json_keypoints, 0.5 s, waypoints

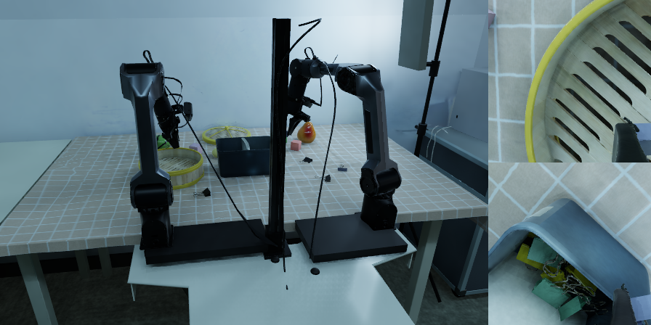R 379 -134 148, 10 18 -98, -73 -65 -19, 32. L 391 252 121, 23 -22 -95, -97 2 -24, 31. Camera -801 186 565, 90 -13 -41, -14 -99 0
{"right": {"points": [367.3, -155.3, 265.1, 398.1, -116.6, 152.7, 359.9, -150.5, 142.6]}, "left": {"points": [362.5, 279.3, 234.3, 365.9, 252.8, 114.6, 415.2, 252.0, 127.0]}}

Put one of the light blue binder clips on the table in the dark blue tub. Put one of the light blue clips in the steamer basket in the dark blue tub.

{"right": {"points": [371.9, -76.5, 258.8, 418.2, -63.5, 146.8, 379.7, -77.6, 137.2]}, "left": {"points": [362.7, 279.0, 234.4, 371.0, 252.8, 115.9, 410.1, 252.1, 125.6]}}
